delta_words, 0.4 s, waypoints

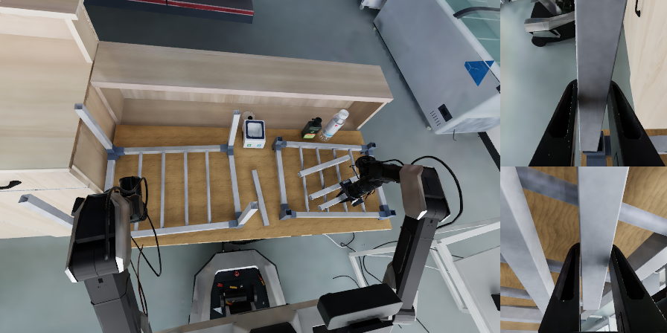R 541 863 289, -15 99 -7, 41 0 -91, 20. L -358 746 126, -92 35 -17, -11 20 97, 20. Camera 947, 16 89 42, 98 -18 0

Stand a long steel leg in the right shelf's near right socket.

R right 0 close 20 L left 2 down 10 away 3 tipaway 2 tipleft 2 close 20
